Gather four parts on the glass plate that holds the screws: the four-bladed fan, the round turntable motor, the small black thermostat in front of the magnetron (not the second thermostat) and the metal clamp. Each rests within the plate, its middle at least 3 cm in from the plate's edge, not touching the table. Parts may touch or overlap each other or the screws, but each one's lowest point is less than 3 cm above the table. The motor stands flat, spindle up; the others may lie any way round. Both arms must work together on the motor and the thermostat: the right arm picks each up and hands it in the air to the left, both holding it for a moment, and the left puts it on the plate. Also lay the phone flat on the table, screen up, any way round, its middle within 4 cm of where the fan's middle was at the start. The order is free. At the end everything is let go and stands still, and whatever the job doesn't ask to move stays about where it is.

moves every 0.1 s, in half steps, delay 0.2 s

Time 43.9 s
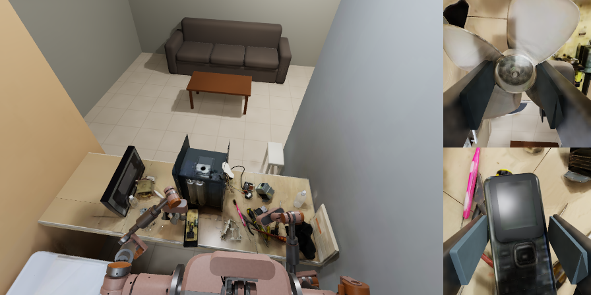C548 R558801378481589541586495551050e594790292 L432804378500600500600500495034e382771329

R367492489500472500490 L366512481
R367494495500476500490e467476540 L366512479
R370498499500480500490e473472550 L366512477
R370502503502478498490 L370512477
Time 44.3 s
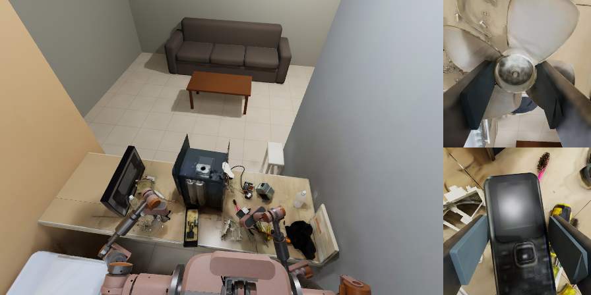C548 R532799376474589537575495566050e587786298 L405806374500600500600500495034e365769315

R366500506500480500490 L392528482e457490435
R368502505500482500490e462454559 L417542488e478502447
R376520509500482500490e496448581 L451546491
R386540510502482498490 L475546494
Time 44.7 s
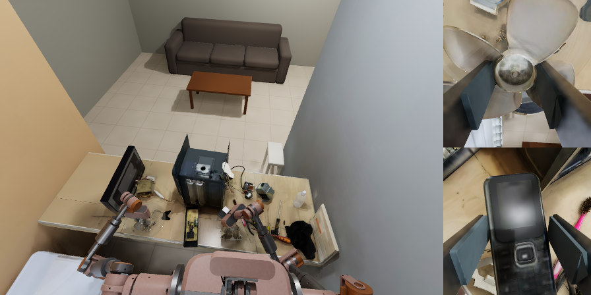C548 R504799376468589533565495576050e580779307 L383811371500600500600500495034e353766302

R431580513502488496490 L488540497
R469610514502494496490e513498511 L490536497
R493608511e520508501 L494520498
R500588506 L500506498
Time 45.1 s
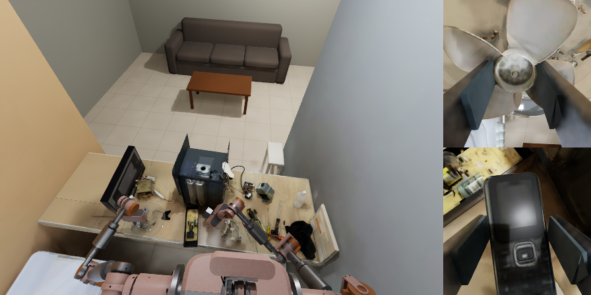C548 R487814379466589531558494581050e580773317 L379819370500600500600500495034e353767297

R502562502
R502544500
R500522500e508498505 Le508506505
R500506500e509496509 Le508506505
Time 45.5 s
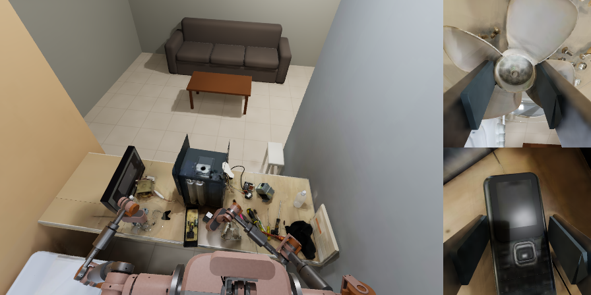C548 R487827380467589531558493581050e582775316 L379820370499600500600501496034e353768296

hold
hold
hold
R500500500498500500515 L500500500498500500532
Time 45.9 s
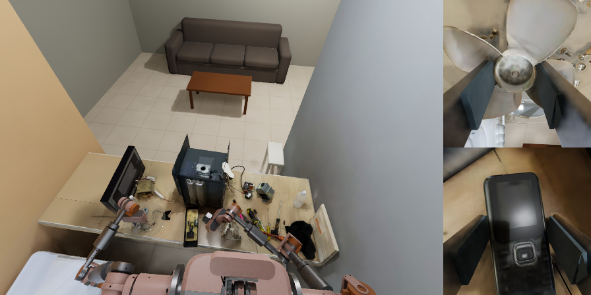C548 R487827380467589531558493581050e583775317 L379821370500600500600500496034e353768296

R500498500498500500515 L500500500498500500532
R500500500500500500509 L500500500500500500523
R500500500
hold
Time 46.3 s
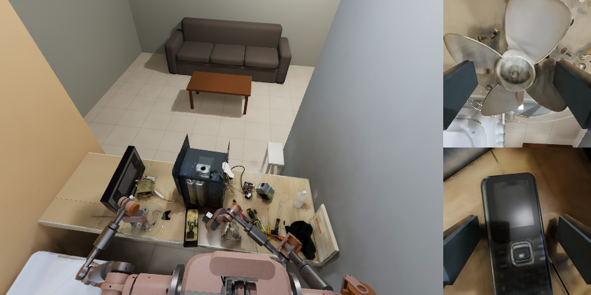C548 R487827381467589531558494581065e583774317 L379820370500600500600500496065e353768296

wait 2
R500484500 L500480500
R502468500 L500460500
R506446494 L511438511
R511432489 L520424523
R517428485e522482531 L533424538
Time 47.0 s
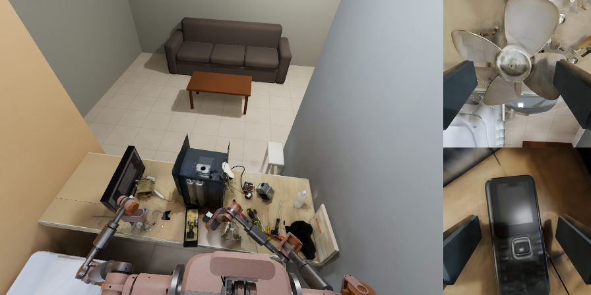C548 R488822379467590530558494581065e584773319 L380814370500600499600500496065e354767300

R519428483e524480532 L545428547
R517442487 L541444541e533494568
R513458489 L530460532e530498550
R508478495 L517480517
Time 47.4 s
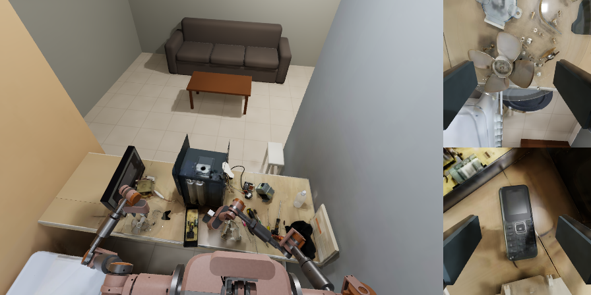C548 R491808376467589530558494582065e586771323 L387799378500600500600500496065e356764312

R502492500 L504494506
hold
hold
hold
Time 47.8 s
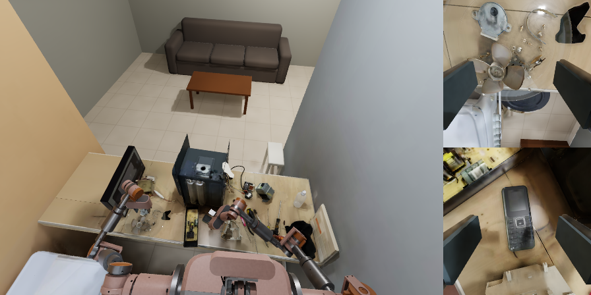C548 R492805375467589531558494582065e587770324 L389796380500600500600500496065e359763317

hold
hold
hold
hold
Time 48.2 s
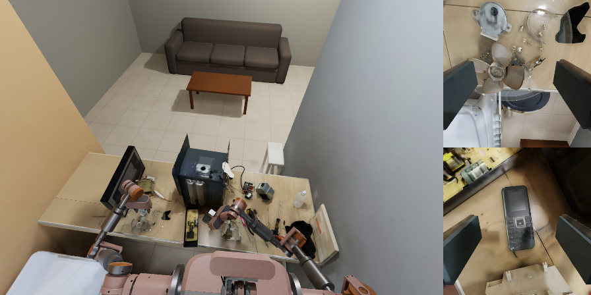C548 R492805375467589531558494581065e587770324 L389796380500600500600500496065e359763317

hold
hold
hold
hold
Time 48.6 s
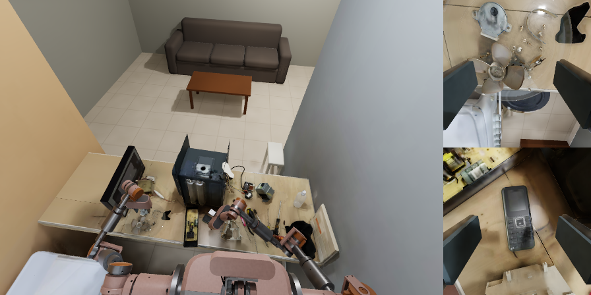C548 R492805375467589531558494581065e587770324 L389796380500600500600500496065e359763317

hold
hold
hold
hold
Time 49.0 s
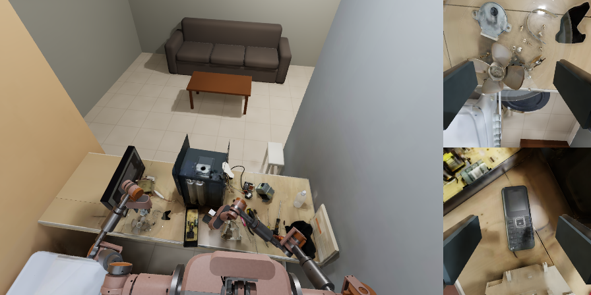C548 R492805375467589531558494581065e587770324 L389796380500600500600500496065e359763317

done
